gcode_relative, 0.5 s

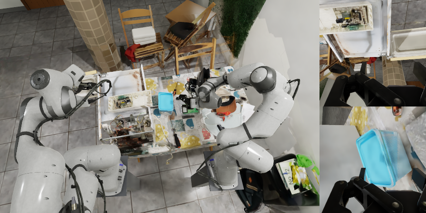R 478 -134 164, 40 67 -62, -34 -53 -78, 89. L 352 407 593, 49 -2 -87, -1 100 -3, 88. Camera -174 32 1330, 47 -1 -88, -5 -100 -2

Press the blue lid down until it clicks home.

T1 G91 G1 X0.1 Y0.3 Z0.6 A-0.1 B0.0 C0.0 S88.6
T2 G91 G1 X0.0 Y0.0 Z0.0 A0.0 B0.0 C0.0 S88.8
